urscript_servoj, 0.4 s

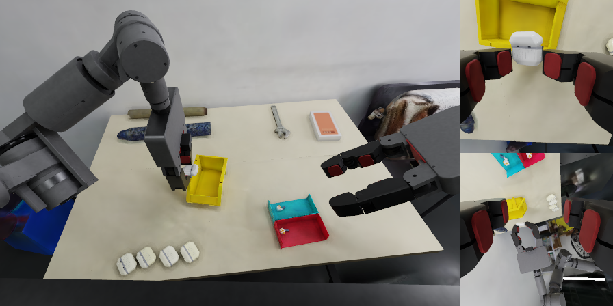R joints 151 -59 82 90 99 -115 -22, 438 -240 992, 1 79 -61, -97 16 20, 106. L joints -156 -102 146 -73 -47 114 23, 564 163 863, 9 0 -100, -100 3 -9, 28. Torso joints 497. Base. Camera 138 0 1439, 67 2 -74, 2 -100 -1
servoj([2.6430, -1.0341, 1.4335, 1.5682, 1.7263, -2.0008, -0.3819]) # right
rq_move(0) # right
servoj([-2.7189, -1.7773, 2.5452, -1.2797, -0.8141, 1.9944, 0.3979]) # left
rq_move(187) # left
set_torso([0.497])
set_base([0.000, 0.000, 0.0000])

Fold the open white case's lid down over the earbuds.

rq_move(209) # left
set_base([0.005, 0.003, -0.0391])
